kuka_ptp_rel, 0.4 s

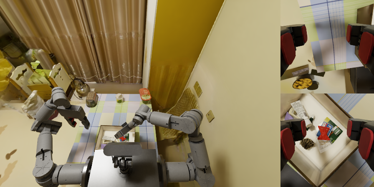R joints 44 105 137 77 -33 40 20, 352 61 647, 27 28 -92, 66 -75 -3, 106. L joints -165 -61 134 -99 -80 130 -51, 400 429 668, -1 0 -100, -20 -98 0, 106. Camera -122 -49 1695, 66 -4 -75, -2 -100 3

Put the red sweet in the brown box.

R: PTP_REL {A1 0.53, A2 -1.65, A3 1.40, A4 -1.98, A5 0.21, A6 3.61, A7 -1.59}
L: GRIP(106.0)
